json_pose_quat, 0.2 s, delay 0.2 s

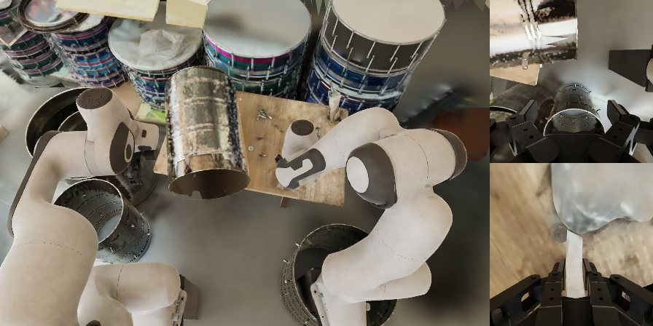R 428 -182 31, 0 0 -100, -63 -78 1, 20. L 335 307 316, 2 0 -100, -100 0 -2, 85. Camera -87 30 1123, 46 -3 -88, -5 -100 1
{"right": {"position": [0.428, -0.182, 0.031], "rotation": [0.003, 0.942, -0.334, -0.001], "gripper": 0.020}, "left": {"position": [0.335, 0.307, 0.316], "rotation": [0.008, -0.706, 0.708, -0.007], "gripper": 0.085}}

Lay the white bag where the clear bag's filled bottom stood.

{"right": {"position": [0.430, -0.187, 0.073], "gripper": 0.000}}
